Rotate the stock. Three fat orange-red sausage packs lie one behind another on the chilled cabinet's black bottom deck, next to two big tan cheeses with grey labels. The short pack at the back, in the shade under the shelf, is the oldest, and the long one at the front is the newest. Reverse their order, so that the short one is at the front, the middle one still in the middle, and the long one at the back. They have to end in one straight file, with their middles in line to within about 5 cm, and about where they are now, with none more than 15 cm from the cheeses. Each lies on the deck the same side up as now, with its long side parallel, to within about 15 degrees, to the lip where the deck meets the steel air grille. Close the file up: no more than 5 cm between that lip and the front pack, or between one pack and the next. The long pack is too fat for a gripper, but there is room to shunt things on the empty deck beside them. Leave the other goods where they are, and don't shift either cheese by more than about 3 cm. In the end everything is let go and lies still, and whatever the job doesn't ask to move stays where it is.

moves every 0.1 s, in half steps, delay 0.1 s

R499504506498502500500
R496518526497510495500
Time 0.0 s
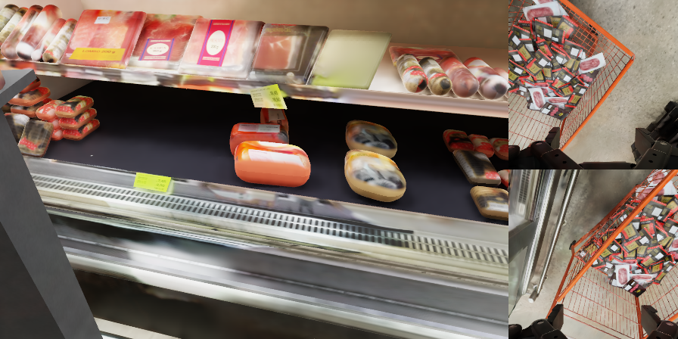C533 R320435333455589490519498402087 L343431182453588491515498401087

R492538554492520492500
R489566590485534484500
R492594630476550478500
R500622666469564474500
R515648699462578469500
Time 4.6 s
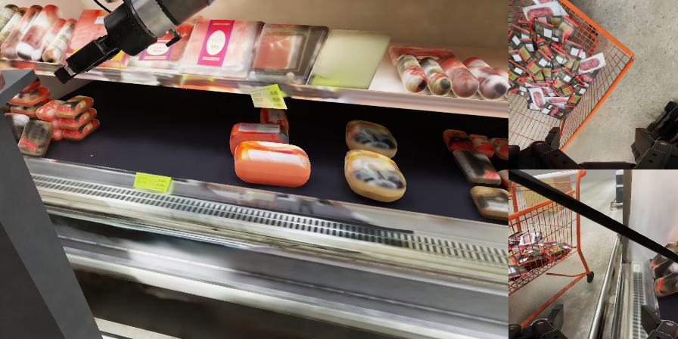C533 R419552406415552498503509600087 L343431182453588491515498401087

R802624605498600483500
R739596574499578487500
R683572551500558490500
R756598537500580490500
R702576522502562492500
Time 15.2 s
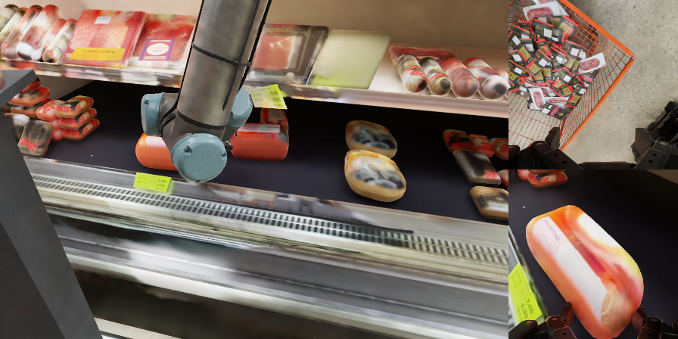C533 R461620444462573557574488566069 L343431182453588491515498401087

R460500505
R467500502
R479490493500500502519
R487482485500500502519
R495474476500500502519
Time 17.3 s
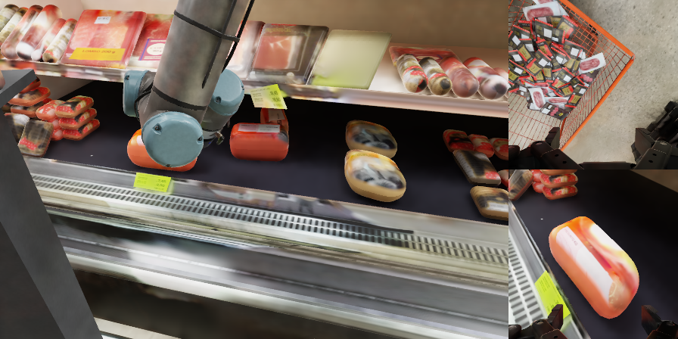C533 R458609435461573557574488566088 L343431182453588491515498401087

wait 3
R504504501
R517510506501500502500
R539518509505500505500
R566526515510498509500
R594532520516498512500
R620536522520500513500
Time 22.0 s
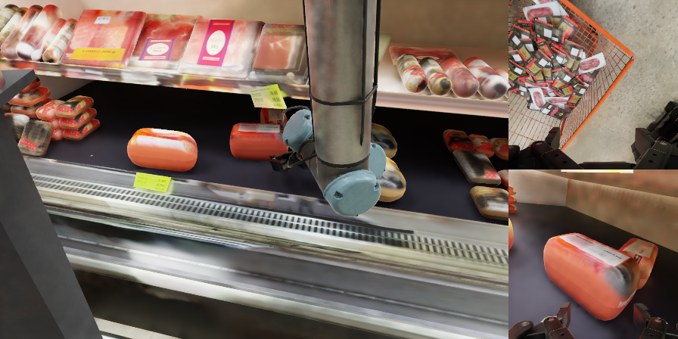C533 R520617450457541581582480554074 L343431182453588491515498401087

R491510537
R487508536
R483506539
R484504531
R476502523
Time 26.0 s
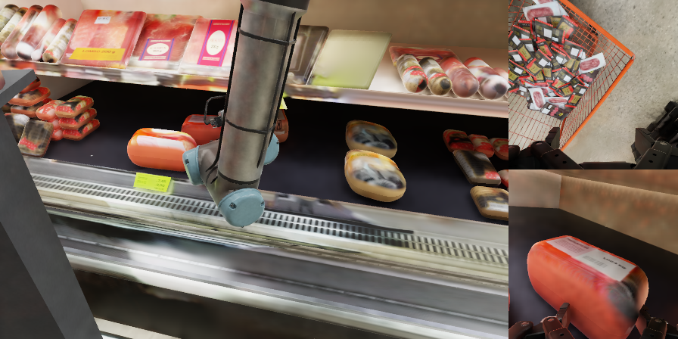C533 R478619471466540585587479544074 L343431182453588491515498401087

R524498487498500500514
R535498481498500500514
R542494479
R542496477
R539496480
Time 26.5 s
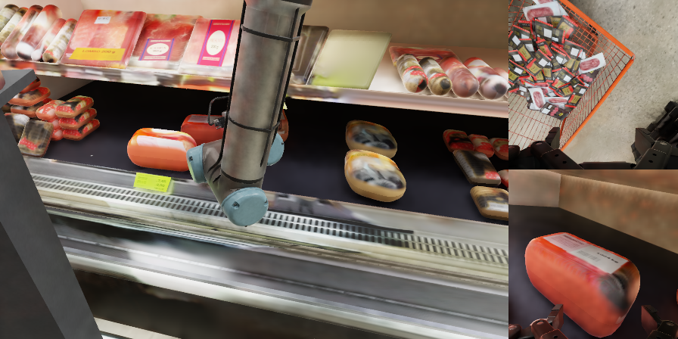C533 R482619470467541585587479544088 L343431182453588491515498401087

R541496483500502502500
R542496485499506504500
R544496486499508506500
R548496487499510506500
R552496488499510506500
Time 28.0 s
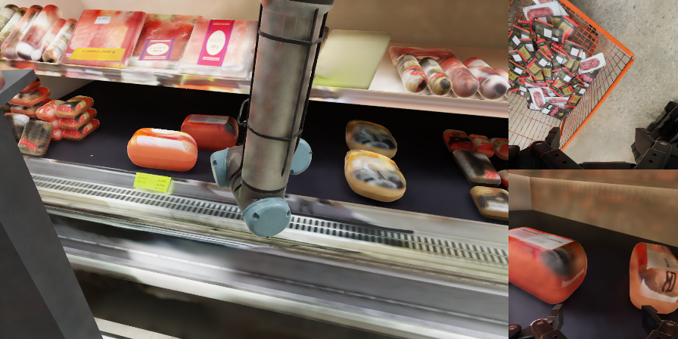C533 R502618465476540588594489531088 L343431182453588491515498401087

R544502496498514510500
R544502496498514510500
R544502496498514510500
R542504495498514508500
R538504496498514508500
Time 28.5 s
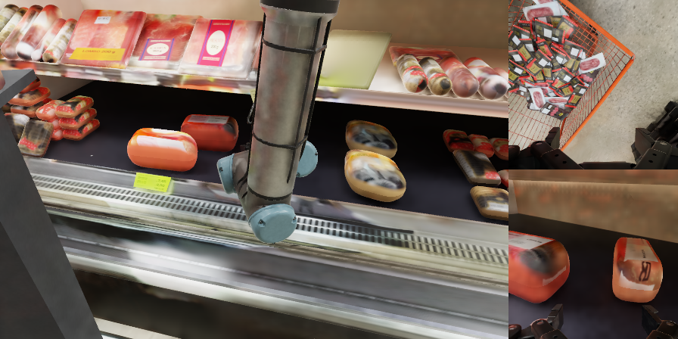C533 R508618464480540589597494524088 L343431182453588491515498401087

R536504496499512506500
R531502497499512506500
R530502497499510506500
R521502497499508504500
R518502500497504503500
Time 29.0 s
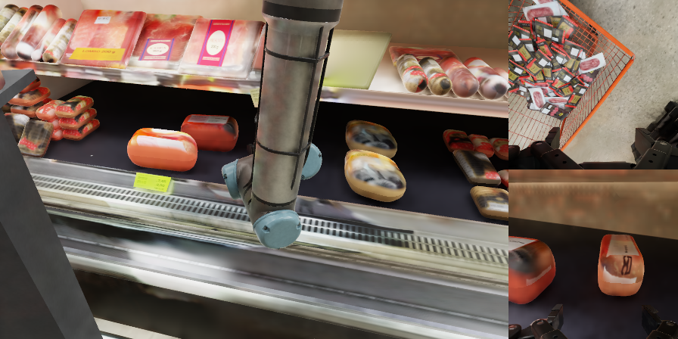C533 R513619464485540590598497518088 L343431182453588491515498401087

R516502504
R515504506498498501500
R515502508
R514502509498496501500
R514500509
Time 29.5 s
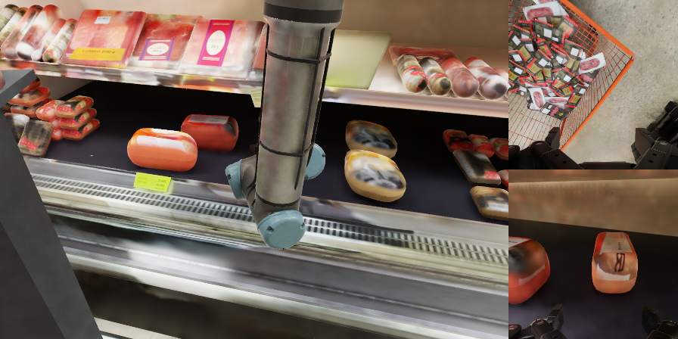C533 R515620464485541590598499517088 L343431182453588491515498401087

R512500509498496501500
R513500507
R511500507498496500500
R511500507
R511500507
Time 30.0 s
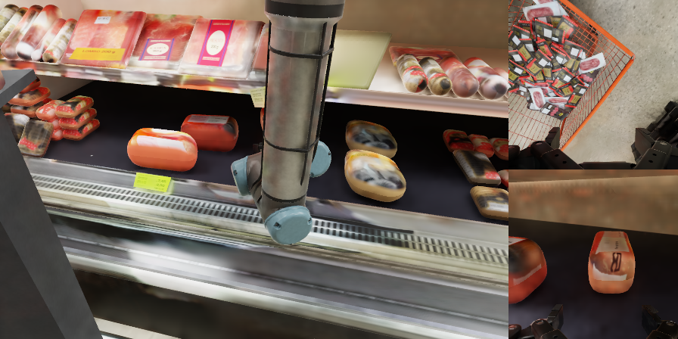C533 R517620465483541589598500519088 L343431182453588491515498401087

R511500507500496500500
R511500507
R509498504
R509498506500496500500
R509498506
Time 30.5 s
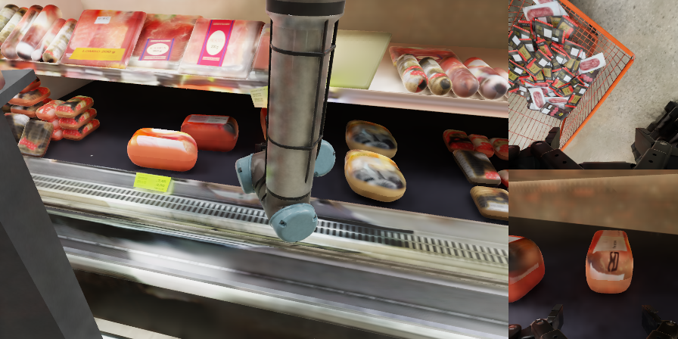C533 R518621466481542589598500521088 L343431182453588491515498401087

R509498506
R509498506498498500500
R509498504
R507498504
R505498503
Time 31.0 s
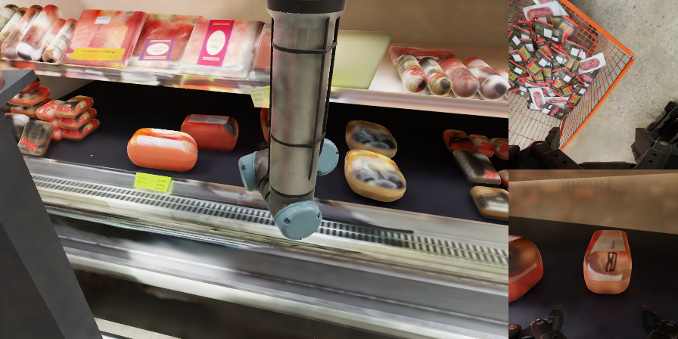C533 R518621467480542589598500522088 L343431182453588491515498401087

R504498501
R504498501
R504498501
hold
hold
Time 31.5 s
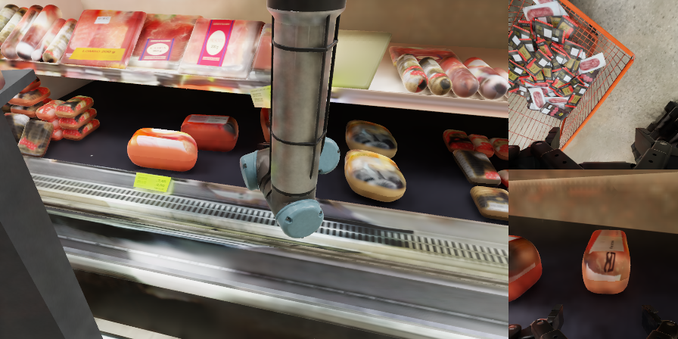C533 R519621467480542588598500522088 L343431182453588491515498401087

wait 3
R497500512498504500500
R495500521498508500500
R494500534496512501500
R491504539494514501500
R490504543494516501500
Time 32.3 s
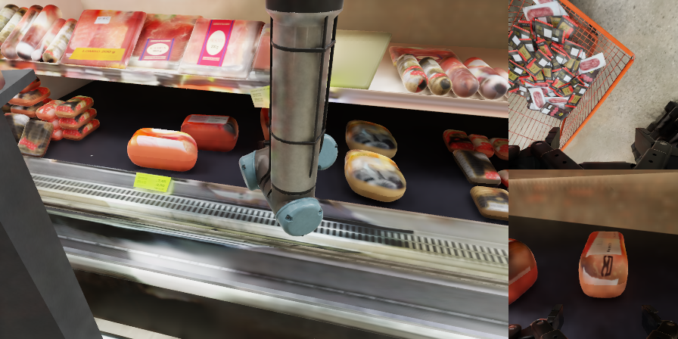C533 R519620469483543588598500520088 L343431182453588491515498401087

R492504545494516501500
R492504535496512499500
R491504537496510499500
R493504537498506500500
R492504541
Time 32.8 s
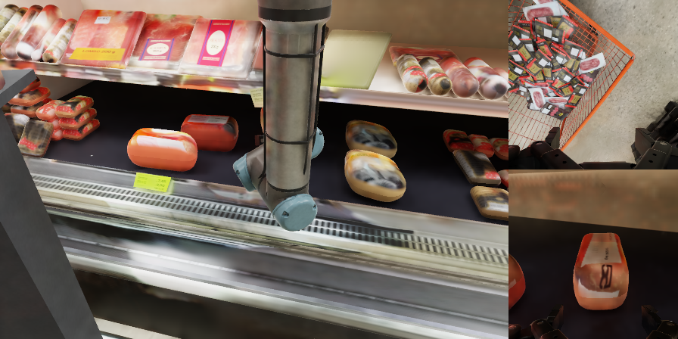C533 R519620476489546588599500513088 L343431182453588491515498401087

R494504534
R494504536500504502500
R493504537
R492504541
R494504536
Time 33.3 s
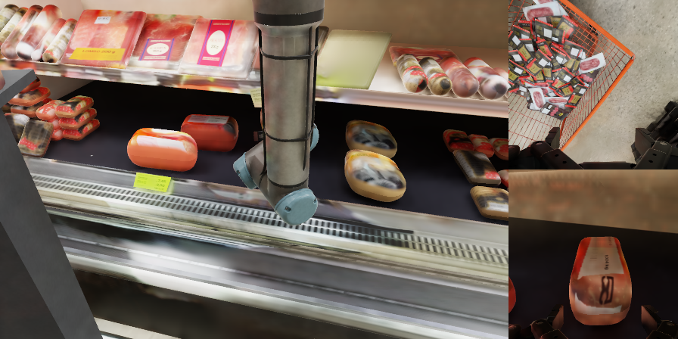C533 R518620481490546588599500511088 L343431182453588491515498401087

R493504537498504500500
R493504537
R492504541
R494504536
R494504534
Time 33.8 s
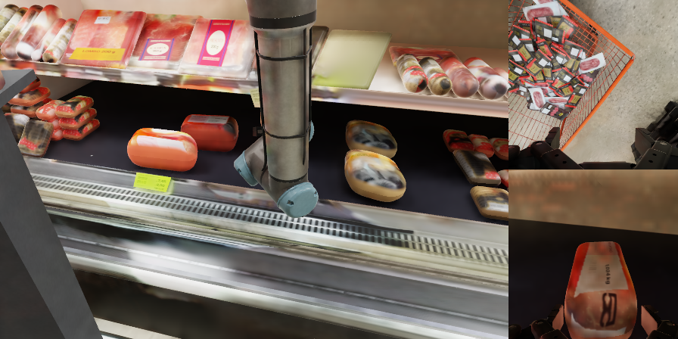C533 R518620487492547588600500509088 L343431182453588491515498401087

R494504534
R495504530
R494504525
R496504518500502502460
R495504511500502502460
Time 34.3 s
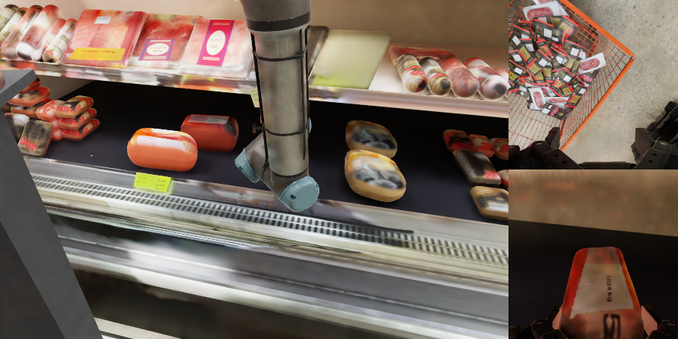C533 R517620492492547588600500509088 L343431182453588491515498401087

R497504505500502502460
R496504501
R498504500500500500460
R496504499500500500460
R496504499500500500460
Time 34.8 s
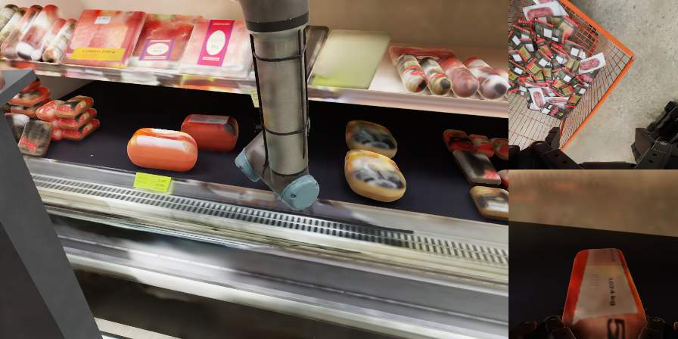C533 R517620493493547588600500508071 L343431182453588491515498401087

R496504499500500500460
R496504499
R496504499
R496504499
R496504499
R496502489
R497498479500504502490
R496498466500510502490
R496498456500516502490
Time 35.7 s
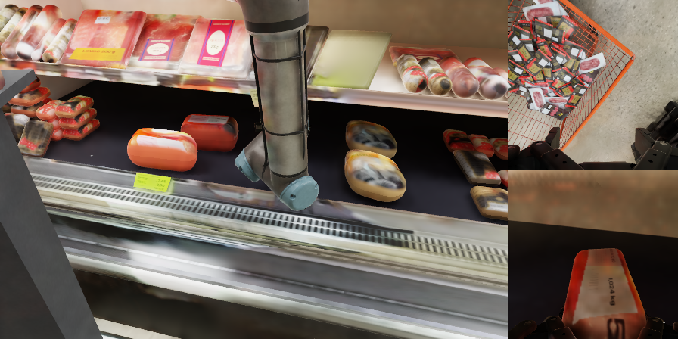C533 R517620493493547588600500508070 L343431182453588491515498401087

R497498450500520502490
R497498450500522500490
R498498448500524500490
R496498448500524500490
R496498448500526500490
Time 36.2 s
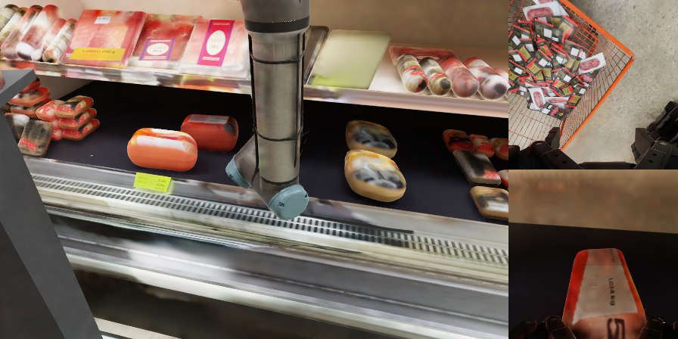C533 R517620486502547588600500498070 L343431182453588491515498401087

R496498448500526500490
R496498456500522500490
R496500454500522502490
R496500454500522502490
R497500452500524502490
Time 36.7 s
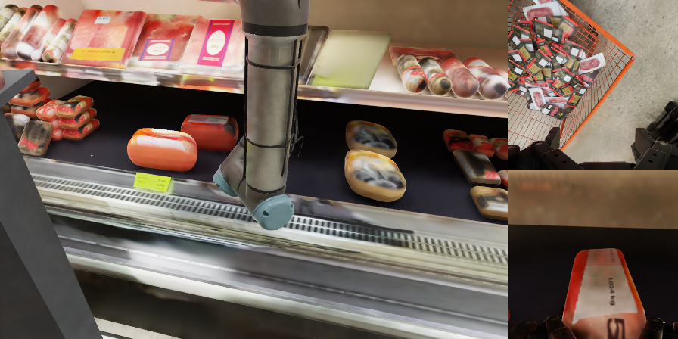C533 R516619480512547588599500487070 L343431182453588491515498401087

R497500450500526500490
R498500456500522500490
R496498456500522500490
R496498456500522500490
R495498458500522500490
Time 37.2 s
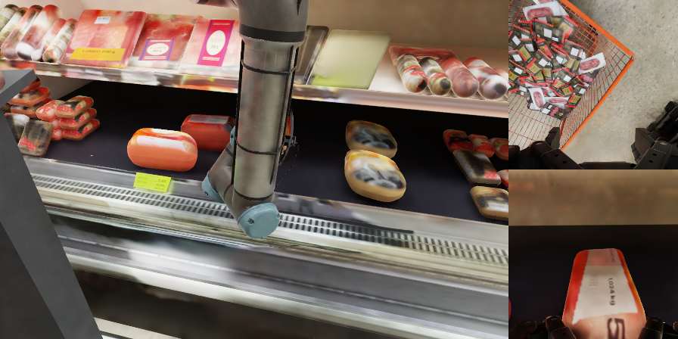C533 R516619473523547585597500474070 L343431182453588491515498401087

R497500458500520500490
R496500462500518500490
R498500465500518502490
R496500472500512502490
R496490474500510502490
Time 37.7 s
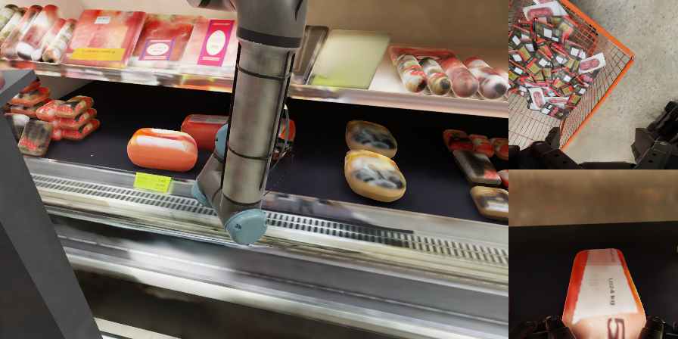C533 R516619467532547583594500465070 L343431182453588491515498401087

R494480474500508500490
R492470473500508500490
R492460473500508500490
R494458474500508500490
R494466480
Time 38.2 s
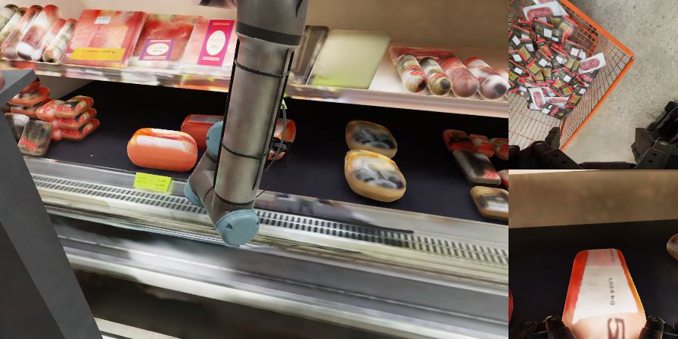C533 R515617463535547581592500460070 L343431182453588491515498401087

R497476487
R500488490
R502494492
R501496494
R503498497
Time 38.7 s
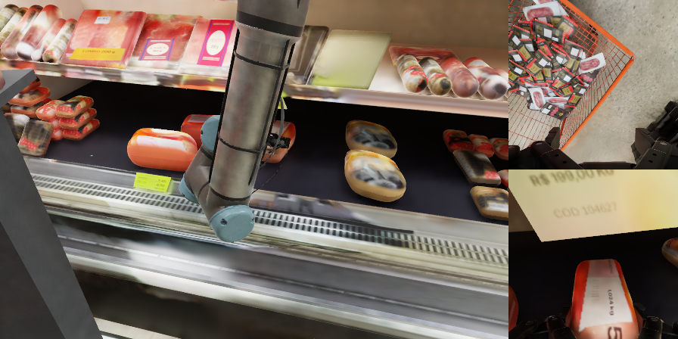C533 R514613462536547580591500459069 L343431182453588491515498401087

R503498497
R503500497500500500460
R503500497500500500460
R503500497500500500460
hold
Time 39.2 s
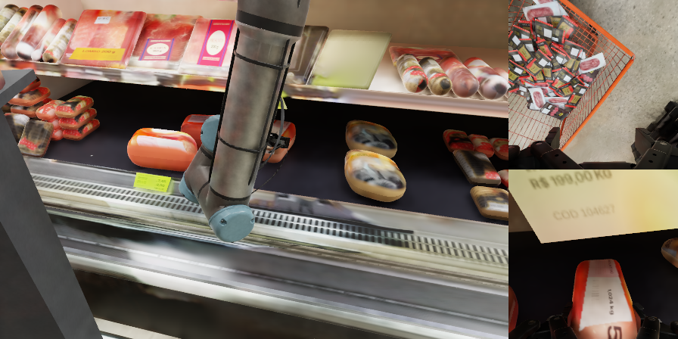C533 R514613462536547580591500459066 L343431182453588491515498401087

hold
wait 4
R500500500500500500522
R498500500500500500522
R498500500500500500522
R498500500500500500522
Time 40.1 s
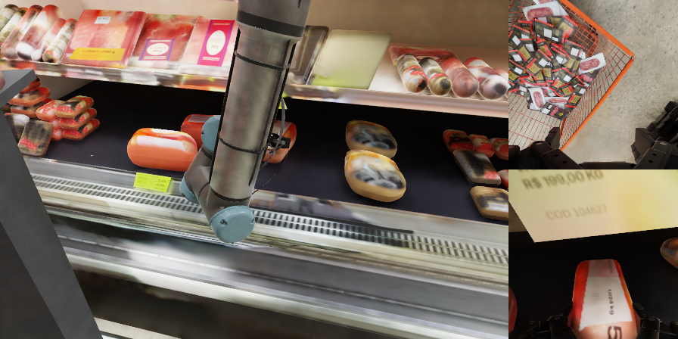C533 R514613461537547580591500459069 L343431182453588491515498401087

R498500501500500500516
hold
hold
hold
hold
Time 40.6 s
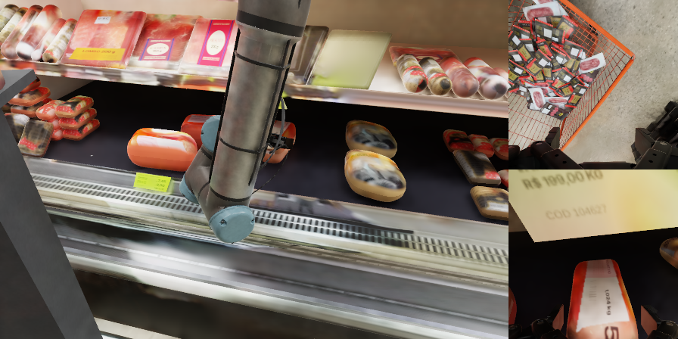C533 R514613461537547580591500458087 L343431182453588491515498401087

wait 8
R501512502500498502500
R503522505498496501500
R504524507
R508530510498494500500
R507534512498494500500
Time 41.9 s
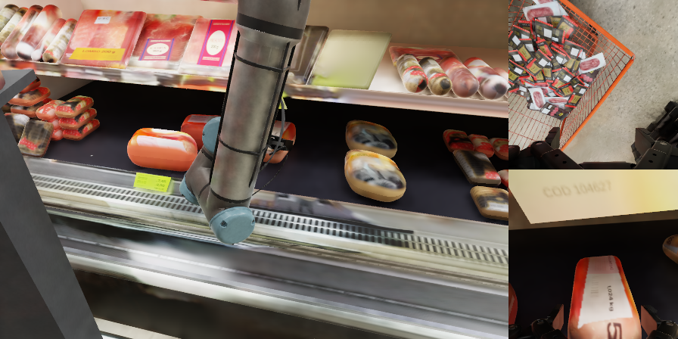C533 R514615462535548580591500460087 L343431182453588491515498401087

R508530510
R507524512
R507518514
R509512516
R508508518
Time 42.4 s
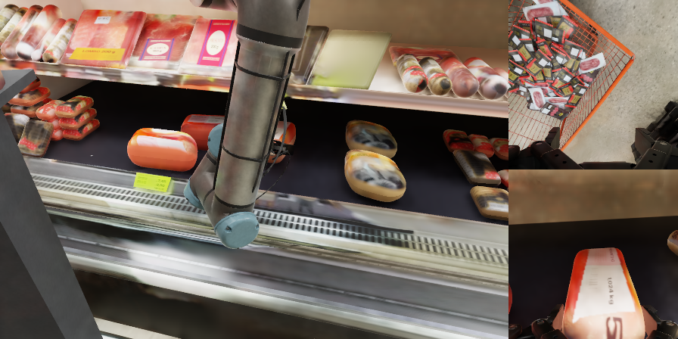C533 R515620463534549581592500461087 L343431182453588491515498401087

R507504514500498500460
R506502510500498500460
R504500507500498500460
R503498505
R503498503500500500460
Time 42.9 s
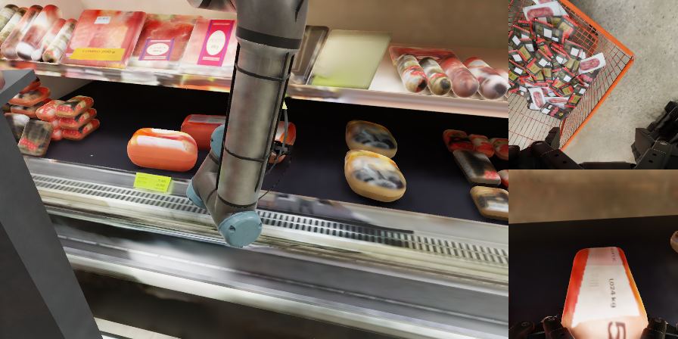C533 R515621465533549581593500462073 L343431182453588491515498401087

R503498503500500500460
R503498503500500500460
R503498503500500500460
R503498503
R501498502
R501498502
R501498502
R499492496
R496486489
R492478480
R490474471
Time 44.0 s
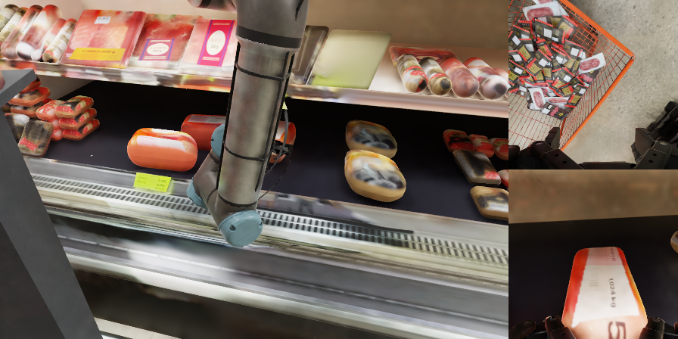C533 R515620464533549581593500462071 L343431182453588491515498401087

R489468467
R490470471
R491468469
R491468469
R489466467
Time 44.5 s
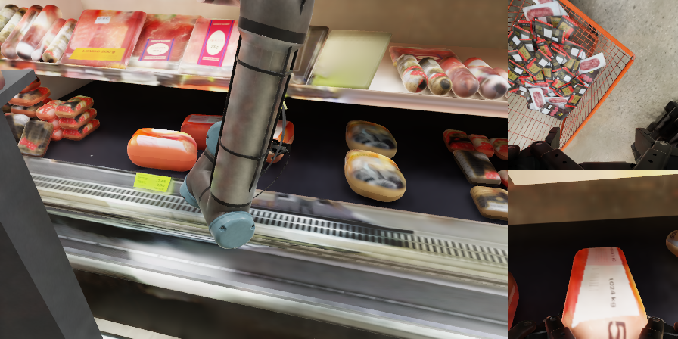C533 R514617460533549581593500462071 L343431182453588491515498401087

R490468471
R493476478
R495482486
R497488493
R500490498
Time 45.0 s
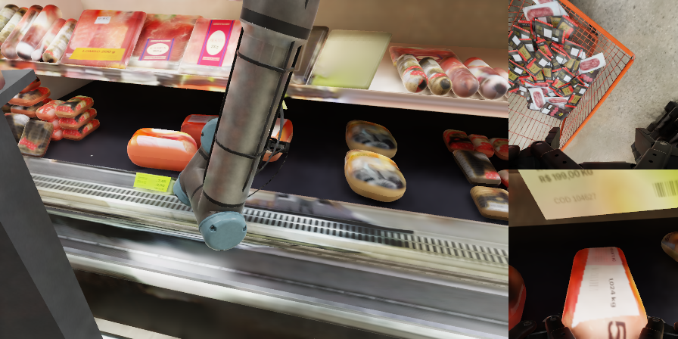C533 R512614456533549581593500462071 L343431182453588491515498401087

R502492499
R502494500
R502496500
hold
hold
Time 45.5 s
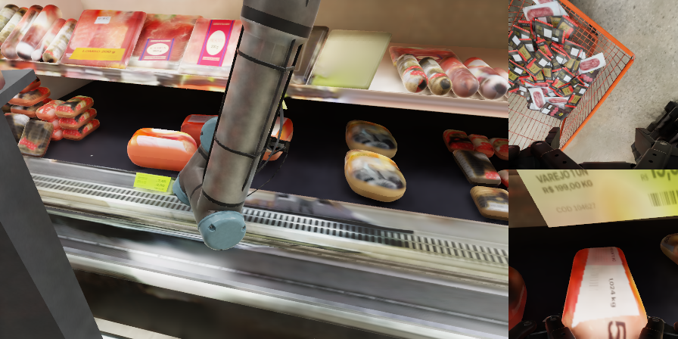C533 R512613456533549581593500462071 L343431182453588491515498401087

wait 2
R496502499
R488504497498506501490
R475504494495512503490
R458506488490522506490
R441504480488530507490
R425498468486540507490
R416488454486548507490
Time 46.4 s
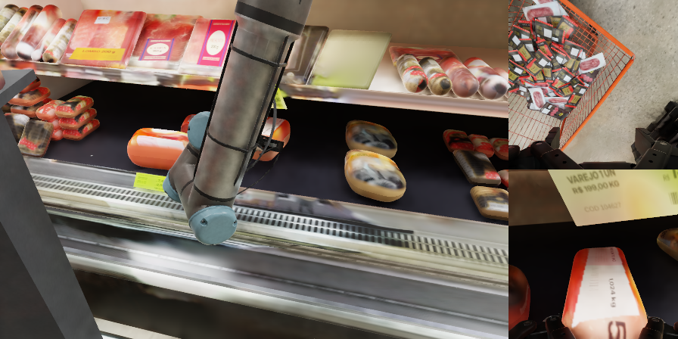C533 R508613455538552576589500455071 L343431182453588491515498401087

R410472438486554505490
R408456421489560502490
R407438406492562498490
R410420393497564495490
R414406384502564492490
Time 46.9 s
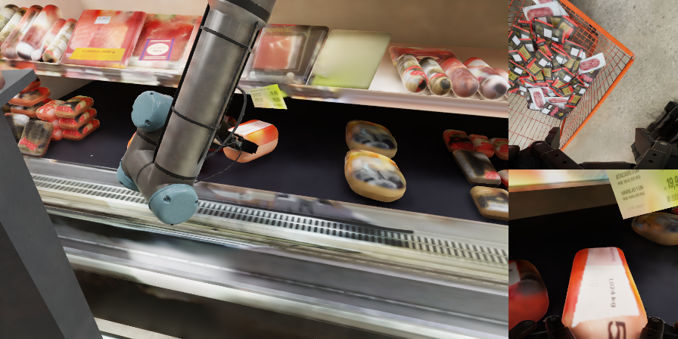C533 R495609445556558560574499432071 L343431182453588491515498401087

R420394377507562489490
R426388376509560486490
R435390380511554486490
R445396391513546487490
R458410408513538489490
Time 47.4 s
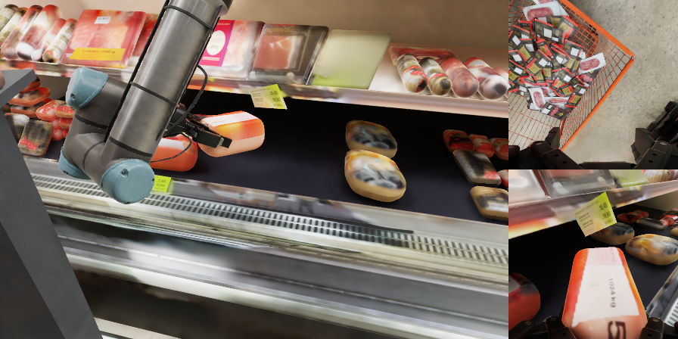C533 R483594428575553540549498413071 L343431182453588491515498401087

R469432431511528490490
R480456454506518493490
R488474473503510495490
R493486486
R497494493
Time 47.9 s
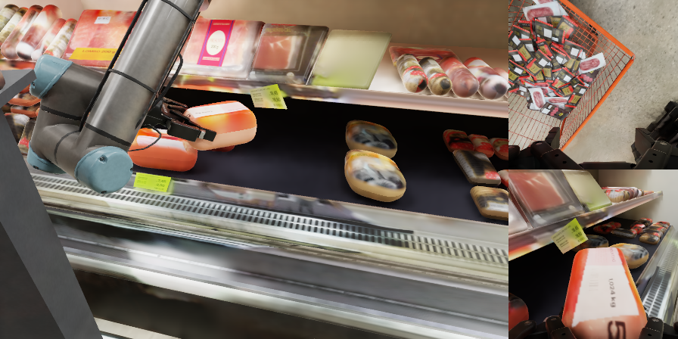C533 R479585418582547532536500407071 L343431182453588491515498401087

R499498496
hold
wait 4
R488500507500496502490
R459502527500486502490
R413502556500470502490
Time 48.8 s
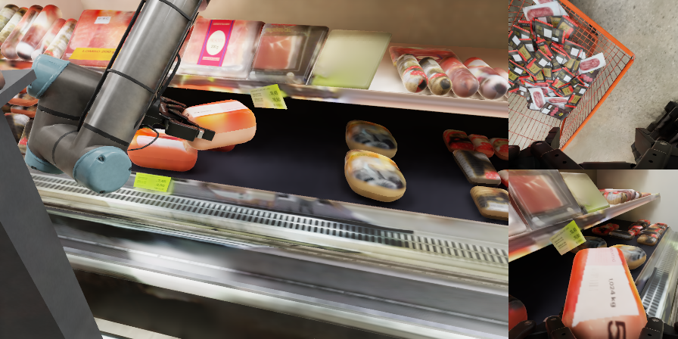C533 R478584418583547532536500407071 L343431182453588491515498401087

R359506584500452500490
R301508604500434500490
R247508609500418500490
R289506584502434500490
R261508574502426500490
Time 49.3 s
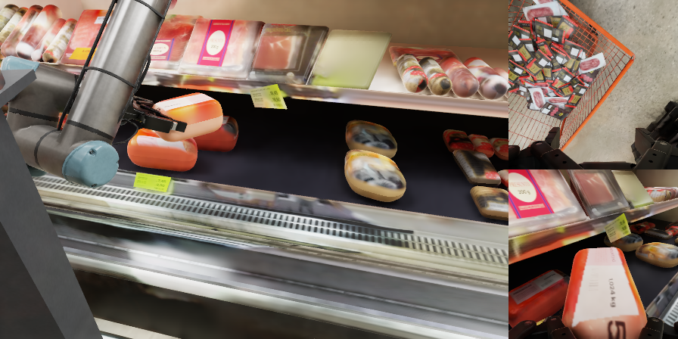C533 R456585430571548551559499419071 L343431182453588491515498401087

R239508554502422500490
R288506537502436500490
R265506521502430500490
R261506502502430500490
R259506485502428500490
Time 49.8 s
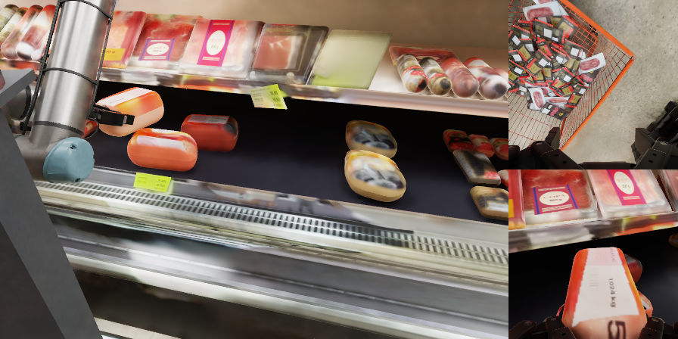C533 R421586437548548574584500445070 L343431182453588491515498401087

R278506475500434500490
R325506474500448498490
R384504479500464498490
R431502488502480500490
R464500496502488500490
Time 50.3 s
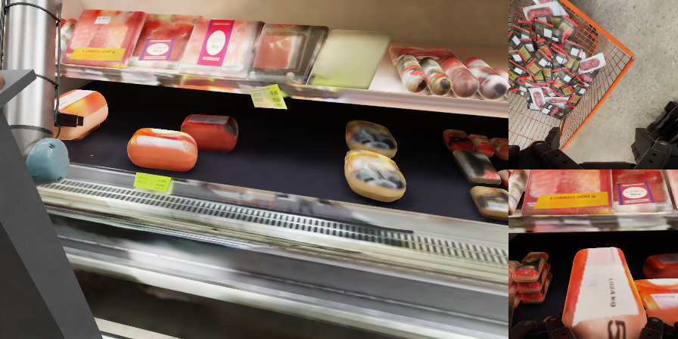C533 R392587434524548585596500473070 L343431182453588491515498401087

R482500500
R491500502
R495500503
R497500503
hold
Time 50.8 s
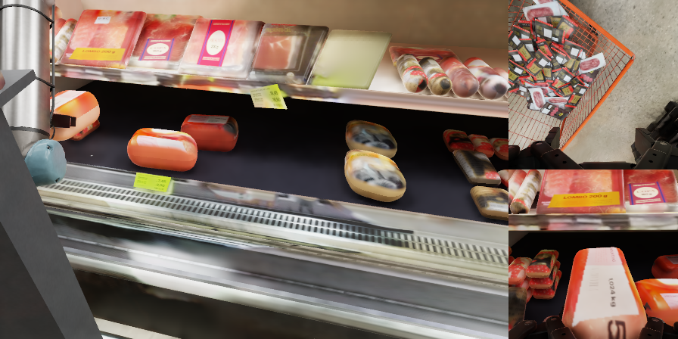C533 R389587434521547586597500477070 L343431182453588491515498401087

hold
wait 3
R501512513500502500490
R500544545498506500490
R497584592498510500490
R492616642498512501490
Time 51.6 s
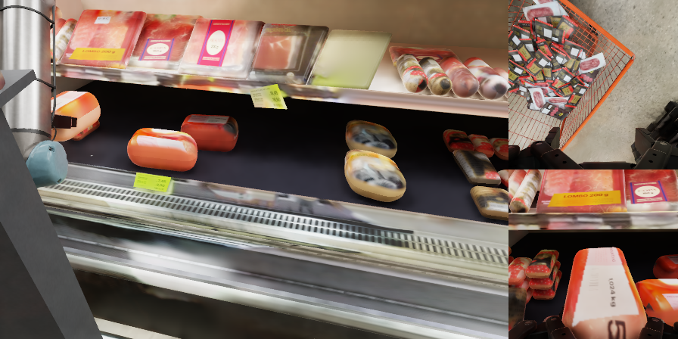C533 R388589436521547586597500476070 L343431182453588491515498401087

R489630680498514501490
R486622692498514501490
R488594668498512501490
R492560621498508500490
R494534577
